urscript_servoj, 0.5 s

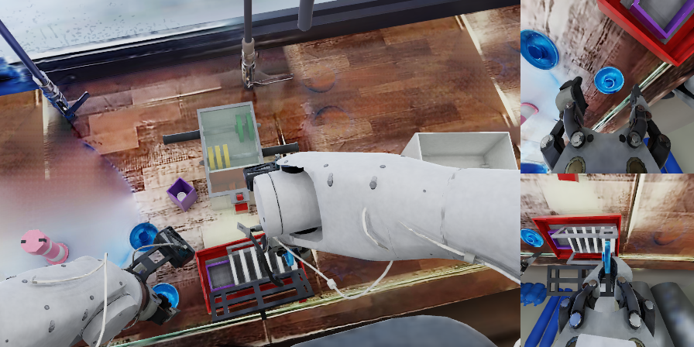R joints 58 -90 -54 -102 97 36 35, 355 -46 137, 0 1 -100, 5 -100 -1, 9. L joints -51 -67 77 -121 -23 -1 -14, 336 197 38, 12 -17 -98, -82 -57 0, 78. Camera 188 38 898, 37 -8 -92, -21 -98 0
servoj([1.0070, -1.5751, -0.9342, -1.7840, 1.6892, 0.6260, 0.6061]) # right
rq_move(237) # right
servoj([-0.8868, -1.1632, 1.3355, -2.1061, -0.4028, -0.0197, -0.2479]) # left
rq_move(91) # left

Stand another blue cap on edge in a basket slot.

servoj([0.9914, -1.5795, -0.9393, -1.7847, 1.6935, 0.6196, 0.5903]) # right
rq_move(255) # right
servoj([-0.8424, -1.1697, 1.3346, -2.0894, -0.3933, -0.0009, -0.2245]) # left
rq_move(89) # left
